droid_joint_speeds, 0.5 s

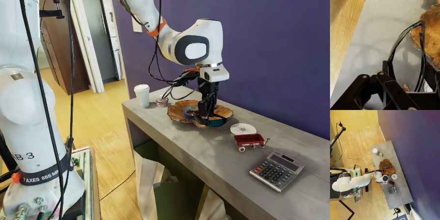R joints 29 17 -22 -128 8 143 53, 542 62 111, 0 -3 -100, 77 64 -2, 55. Camera 193 -520 501, 26 85 -45, 94 -34 -9

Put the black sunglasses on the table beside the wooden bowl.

[-0.09, 0.14, 0.02, -0.06, 0.15, 0.18, 0.00, 0.84]
